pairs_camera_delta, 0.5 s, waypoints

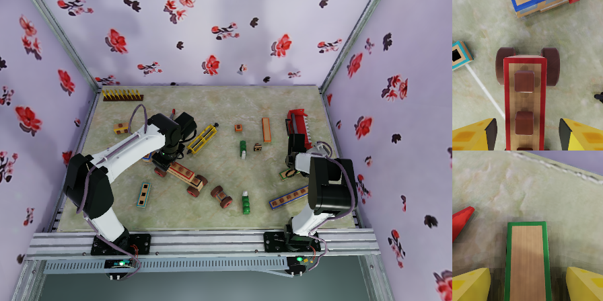R 355 51 1004, 61 7 79, 44 79 -42, 58. L -215 35 879, -25 37 90, 51 -74 44, 48. Camera 912, 2 -48 -88

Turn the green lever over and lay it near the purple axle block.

R: position x=+1 y=+0 z=+0 rotation rx=+0.0 ry=+0.2 rz=+0.0 grip=-43 | L: position x=+0 y=+0 z=+1 rotation rx=-0.1 ry=+0.1 rz=+0.1 grip=+1
